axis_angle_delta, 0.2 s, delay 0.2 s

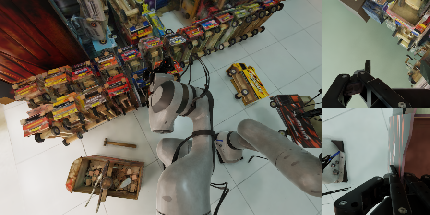R 76 -518 285, -4 21 -98, 1 -98 -21, 4. L 418 270 457, 97 -10 -21, -4 81 -58, 76. Camera 47 344 931, 28 -11 -95, -16 -99 7

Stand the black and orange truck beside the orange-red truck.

right position: 8.3 4.6 7.0; rotation: 0.63 -0.20 0.75 30.2; gripper: 0.0
left position: 0.4 -11.2 -1.8; rotation: 0.25 -0.45 -0.86 24.5
